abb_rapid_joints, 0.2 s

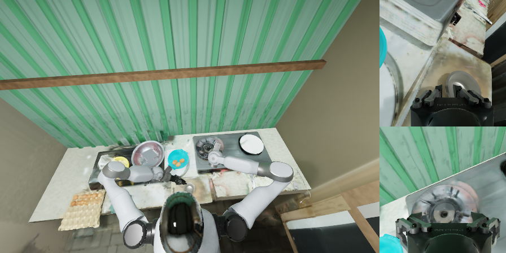R joints -137 -36 92 119 144 11 64, 560 -239 286, 68 -12 -72, -36 -91 -19, 102. L joints 152 53 -65 -99 -96 2 22, 362 5 65, -6 -72 -69, -86 -32 41, 23. Camera -57 -34 1334, 63 -3 -77, -7 -100 -3
T_ROB_R: MoveAbsJ [-136.6,-36.0,91.5,118.9,144.0,10.9,64.2], vmax, fine, tool0;
T_ROB_R: g_MoveTo 101.6;
T_ROB_L: MoveAbsJ [152.0,52.6,-64.9,-98.8,-96.3,2.3,22.5], vmax, fine, tool0;
T_ROB_L: g_MoveTo 23.4;

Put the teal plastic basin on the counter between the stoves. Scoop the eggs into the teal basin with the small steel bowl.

T_ROB_R: g_MoveTo 101.8;
T_ROB_L: MoveAbsJ [144.4,48.4,-62.4,-103.1,-96.4,4.9,25.2], vmax, fine, tool0;
T_ROB_L: g_MoveTo 64.8;
